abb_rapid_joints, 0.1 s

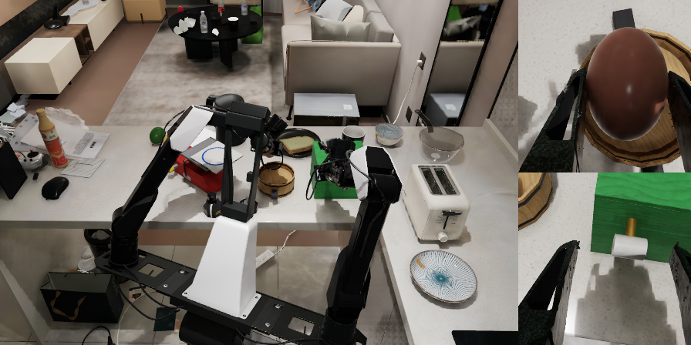R joints 28 82 -48 -20 -7 -13, 399 -168 174, 73 34 -59, 47 -88 7, 52. L joints -51 118 -108 27 51 -32, 453 51 157, 71 10 -70, 13 -99 -1, 43. Camera -623 -373 1003, 71 31 -63, 39 -92 -1
T_ROB_R: MoveAbsJ [28.2,82.2,-47.9,-20.3,-6.7,-12.9], vmax, fine, tool0;
T_ROB_R: g_MoveTo 52.1;
T_ROB_L: MoveAbsJ [-50.5,117.9,-108.3,27.0,51.4,-32.0], vmax, fine, tool0;
T_ROB_L: g_MoveTo 43.2;

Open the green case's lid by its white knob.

T_ROB_R: MoveAbsJ [27.8,81.6,-47.7,-20.1,-6.9,-10.7], vmax, fine, tool0;
T_ROB_R: g_MoveTo 53.5;
T_ROB_L: MoveAbsJ [-51.6,122.2,-113.1,28.9,51.7,-32.9], vmax, fine, tool0;
T_ROB_L: g_MoveTo 36.7;
